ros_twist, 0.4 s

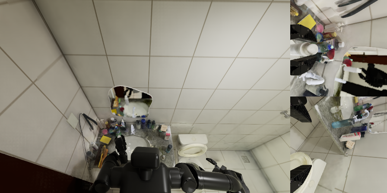R 173 -529 123, 70 56 -44, 62 -78 0, 105. L 342 247 255, 82 33 -46, 37 -93 0, 37. Camera -99 9 1309, 68 0 -73, 1 -100 1

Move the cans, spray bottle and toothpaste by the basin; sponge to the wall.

right_twist: {linear: {x: 0.000, y: 0.000, z: 0.000}, angular: {x: 0.00, y: 0.00, z: 0.00}}
right_gripper: {position: 0.105}
left_twist: {linear: {x: 0.038, y: -0.129, z: -0.038}, angular: {x: 0.00, y: 0.02, z: -0.36}}
left_gripper: {position: 0.000}
